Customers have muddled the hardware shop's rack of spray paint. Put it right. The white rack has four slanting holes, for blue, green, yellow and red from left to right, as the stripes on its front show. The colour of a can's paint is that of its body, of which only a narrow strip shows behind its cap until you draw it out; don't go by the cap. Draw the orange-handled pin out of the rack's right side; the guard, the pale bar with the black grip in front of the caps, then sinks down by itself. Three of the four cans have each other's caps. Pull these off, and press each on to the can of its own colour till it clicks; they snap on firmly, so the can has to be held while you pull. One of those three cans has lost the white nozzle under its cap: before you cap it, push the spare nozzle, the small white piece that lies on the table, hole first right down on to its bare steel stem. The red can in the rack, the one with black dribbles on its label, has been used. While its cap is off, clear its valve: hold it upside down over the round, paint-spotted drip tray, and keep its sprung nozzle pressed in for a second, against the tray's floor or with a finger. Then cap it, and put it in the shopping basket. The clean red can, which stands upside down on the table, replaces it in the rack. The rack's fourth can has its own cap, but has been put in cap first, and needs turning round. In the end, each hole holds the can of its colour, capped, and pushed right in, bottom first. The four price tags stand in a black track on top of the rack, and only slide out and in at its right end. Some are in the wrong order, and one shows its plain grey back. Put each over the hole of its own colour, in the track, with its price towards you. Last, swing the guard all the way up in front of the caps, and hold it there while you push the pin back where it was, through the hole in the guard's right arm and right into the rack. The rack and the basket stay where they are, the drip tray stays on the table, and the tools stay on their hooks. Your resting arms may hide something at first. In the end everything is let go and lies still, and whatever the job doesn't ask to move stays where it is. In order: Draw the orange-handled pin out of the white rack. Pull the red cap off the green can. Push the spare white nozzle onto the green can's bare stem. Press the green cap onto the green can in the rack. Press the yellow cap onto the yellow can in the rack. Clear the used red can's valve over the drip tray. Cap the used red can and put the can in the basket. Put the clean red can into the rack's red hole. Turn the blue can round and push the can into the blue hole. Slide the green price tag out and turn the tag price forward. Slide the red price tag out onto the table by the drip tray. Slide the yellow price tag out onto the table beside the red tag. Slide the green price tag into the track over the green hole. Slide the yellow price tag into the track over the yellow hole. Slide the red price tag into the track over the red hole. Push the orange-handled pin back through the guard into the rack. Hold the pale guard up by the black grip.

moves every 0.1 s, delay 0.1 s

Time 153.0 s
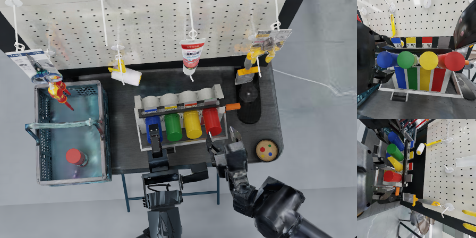C577 R533839323481548585597500522052e607805220 L488853324486540590506592460064e448820215

R486487528499505500500
R488489522499503501500 L499503499
R492493512 L500500493
R496494505 L501496487
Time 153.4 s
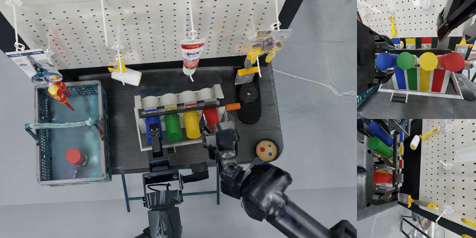C577 R530836333487551585599500516052e598806228 L488852324486540591506592461064e447820216

R498497501 L503492476
R499498501 L504490469499501498500
R499498501 L505495477
R499498501 L502497482498502494476
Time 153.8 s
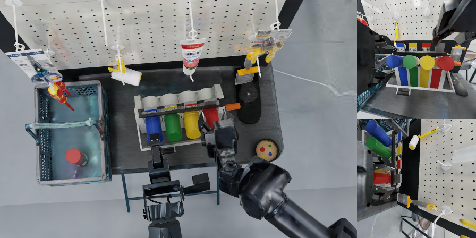C577 R529836333487550585599500515052e597806229 L489848316487540591507592461064e443821214

R498498501 L499496481497502489476
R498498501 L496497482496503485483
R499499500 L495499485496504482495
L493499486496503482500e482508467
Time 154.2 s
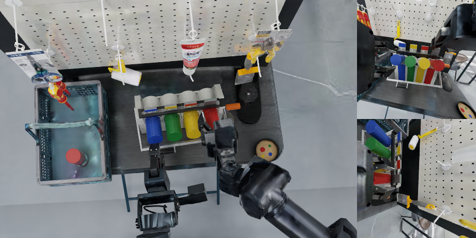C577 R529835333487550585599500515052e597806229 L490846309499545589521588457041e437823207

L492499485496503482500e484506466
L493500485496503482500
L491499486496502482500
L492499487496503482500
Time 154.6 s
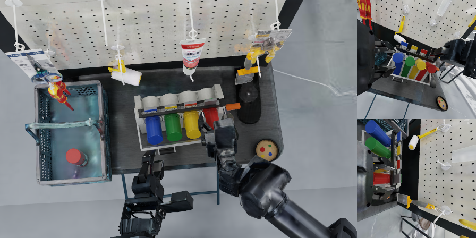C577 R529835333487550585599500515052e597806229 L489844304516547587540577451041e430825195

L491499487496503482500
L490499487496502483500
L491499487496503483500
L491500487496503482500
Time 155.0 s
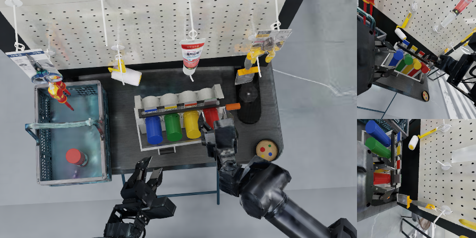C577 R529835333486550585599501515052e597806229 L488843299534544583556561444041e426825184

L490500487495502482500
L491500487495503483500
L492498487496503483500
L492499487496502483500
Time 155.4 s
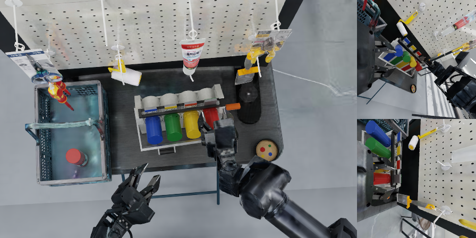C577 R529835333486550585599501515052e597806229 L486841294550538578566541438041e424824174

L494500487496503483500
L494499487496503483500
L494499488495503482500
L495499487495503482500
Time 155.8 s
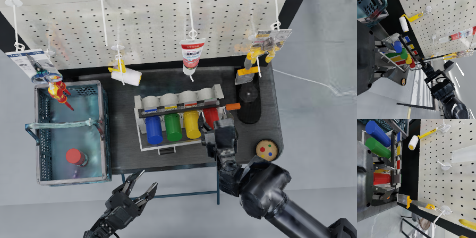C577 R529835333486550585599501515052e597806229 L485839289563526573571520432041e425823167

L494499488496503483500
L495499487496503483500
L495499488496503483500
L495498488495503482500
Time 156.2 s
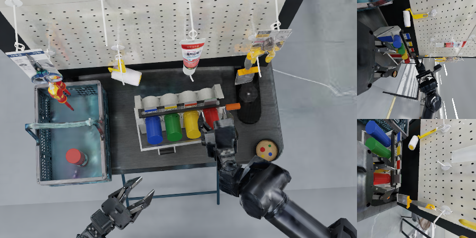C577 R529835333486550585599501515052e597806229 L484837284572512568569497428041e428823162

L495498488495503482500e499498493
L496498487496503482500e496497494
L496500486496504483500
L498500487496504485500
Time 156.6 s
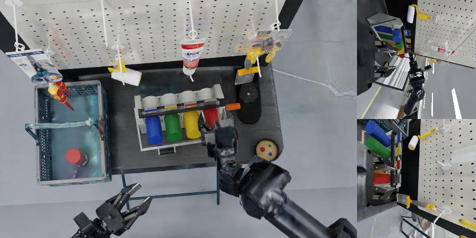C577 R529835333486550585599501515052e597806229 L483834279577495564561475425041e428823160

L497499491497502487500
L497499492498502489500
L497499492497502490500e495498498
L497499493497502490500e492497499
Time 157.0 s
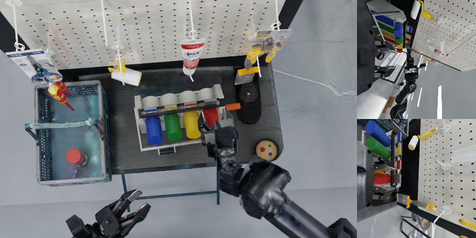C577 R529835333486550585599501515052e597806229 L482833275577483561552462424041e430823158

L499500492498503490500
L500501493498502492500
L500501496499500496500
L500501498
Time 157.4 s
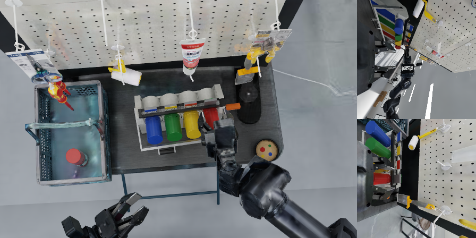C577 R529835333486550585599501515052e597806229 L482832273576475560545454423041e429822158

Le495498500
Le495498500
L500501498
hold
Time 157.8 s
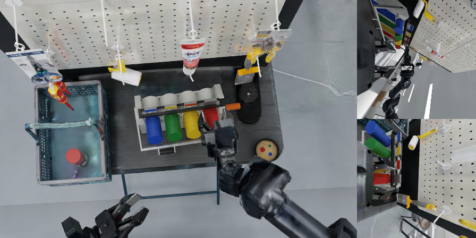C577 R529835333486550585599501515052e597806229 L482832273576474560545453424041e428822158

hold
R499501503
R499502506
R499505513500501499500
R498508518501501498500
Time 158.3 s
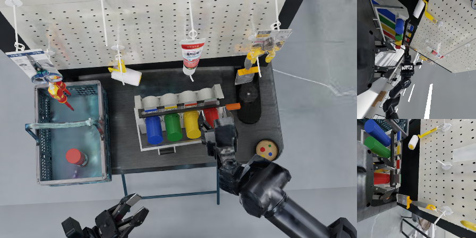C577 R529836335487551585599500515052e596805230 L482832272576475560545453424041e428822158

R497508520
R496508520
R497506517
R497505513
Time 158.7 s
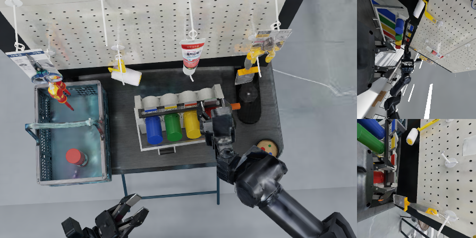C577 R529840342488550586599499515052e592805233 L482832272576474560545453424041e428822158

R498503507500500499495
R498501502500500499495
R499499501500500499495
R500500501500500499495
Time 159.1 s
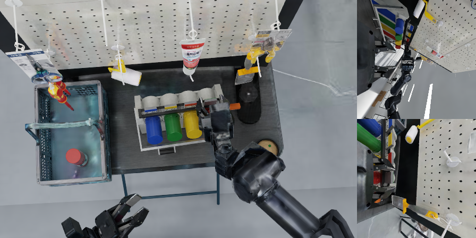C577 R528841345488551585599499515048e590804235 L482832272576474560545453424041e428822158

R499500501501500500495
R499500500500500500495
R499501499500500500495
R499500500500500500495
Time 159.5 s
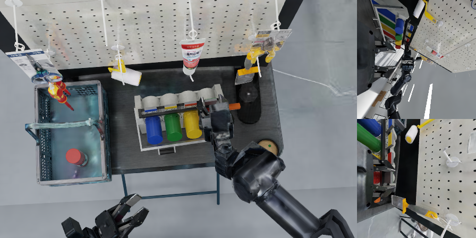C577 R528841345488550586599498515042e590804235 L482832272576474560545453424041e428822158

R500500500500500500495
R500500500500500500495
R499500500500500500495
R499500500500500500495
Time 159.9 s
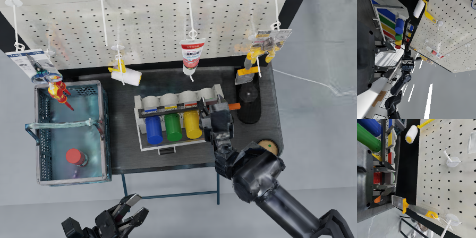C577 R528841345488550585599499515036e590804235 L482832272576474560545453424041e428822158

R500500500500500500495
R500500500500500500495
R499500500500500500495
R504500501500500500508
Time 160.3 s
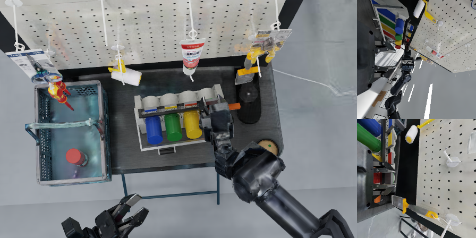C577 R528841345488550585599499515034e590804235 L482832272576474560545453424041e428822158

R508500502
R519500503
R528500504
R535500505
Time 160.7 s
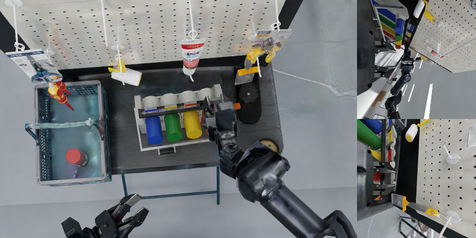C577 R532841345487551585599499516034e593804234 L482832272576474560545453424041e428822158

R535500505
R535499503
R534498501
R524493486499501502500
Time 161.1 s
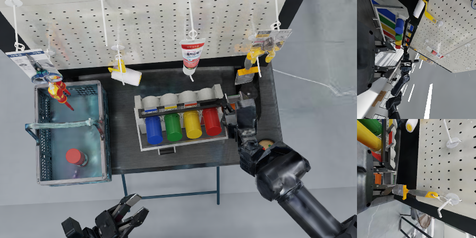C577 R545841347487551585599499515034e600802231 L482832272576474560545453424041e428822158

R514489473497501504500e522502479
R509490470497500503500e519503479
R502491470495500506500
R494492467493500509500
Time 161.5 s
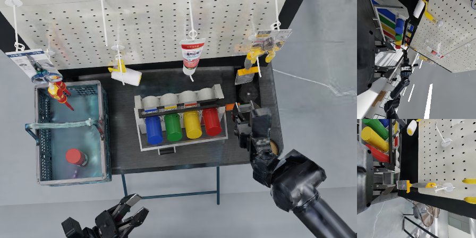C577 R550836337485553583599505515034e608801225 L482832272576474560545453424041e428822158

R495493476495500507500
R490495477493500508500
R484494473491500511500
R486494481494500509500
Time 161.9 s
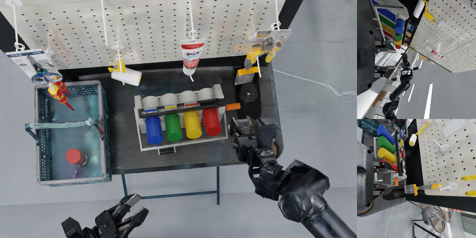C577 R546833326477559577597520513034e611802220 L482832272576474560545453424041e428822158

R487496480493500509500
R483493475491500512500
R486494481494500508500
R486496481493500509500
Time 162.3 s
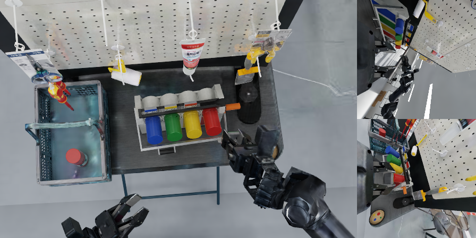C577 R540830318468563571593535511034e612803218 L482832272576474560545453424041e428822158

R480493475491500513500
R485495481494500509500
R482498482493500509500
R476497478490500512500
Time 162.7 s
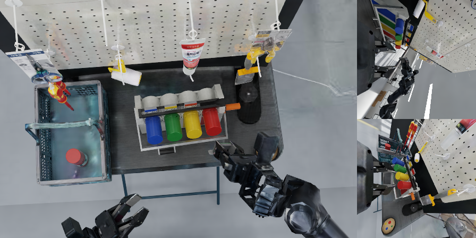C577 R533828309459566563587549506034e611806214 L482832272576474560545453424041e428822158

R481498484493500509500e490512494
R479500486494500509500e487513494
R471500483491500513500
R476501486493500510500
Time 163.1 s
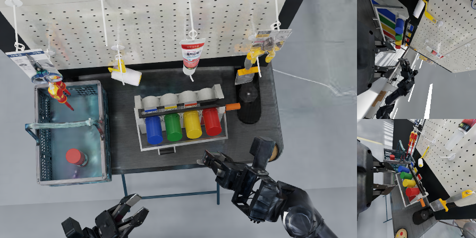C577 R524827302449565556579562500034e608810212 L482832272576474560545453424041e428822158

R477502487493500509500
R471502484490500512500
R475502487492500510500
R475503487493500510500
